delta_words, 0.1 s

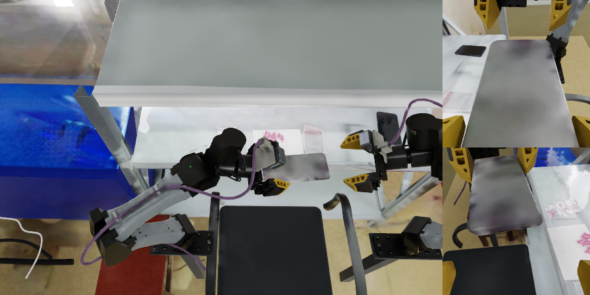R 295 736 376, -90 42 11, 11 0 99, 92. L 133 744 366, 94 34 9, 7 6 -100, 78. Camera 993, -3 86 50, 100 3 0

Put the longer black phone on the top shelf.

R right 26 down 18 away 8 tipnear 3 cw 5 tipright 3 open 1 L left 34 up 31 away 11 tipaway 7 ccw 6 tipright 2 close 42
